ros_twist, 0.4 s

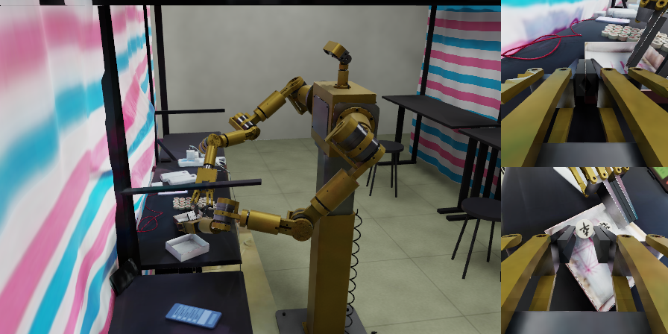R 555 116 31, 20 71 -68, 98 -18 9, 24. L 629 147 25, 41 -83 -38, -89 -45 1, 1. Camera 517 1775 860, -10 -93 -34, -99 11 0

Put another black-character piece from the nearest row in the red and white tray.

right_twist: {linear: {x: 0.000, y: 0.000, z: 0.011}, angular: {x: 0.00, y: -0.01, z: 0.00}}
right_gripper: {position: 0.035}
left_twist: {linear: {x: 0.000, y: 0.000, z: 0.000}, angular: {x: 0.00, y: 0.00, z: 0.00}}
left_gripper: {position: 0.000}
